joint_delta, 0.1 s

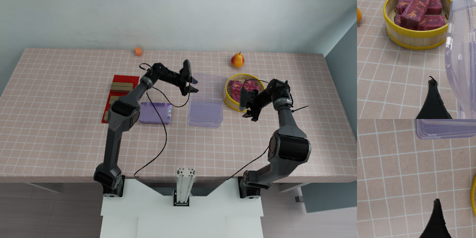R joints -10 89 -68 16 70 -97, 303 -289 156, 11 25 -96, 99 -14 8, 42. L joints -23 130 -112 -58 59 87, 442 -61 151, 7 -82 -57, -100 -8 0, 47. Camera -183 18 999, 46 0 -89, 1 -100 1

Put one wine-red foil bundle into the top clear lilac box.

R503502500499500502499 L505500485500524501499
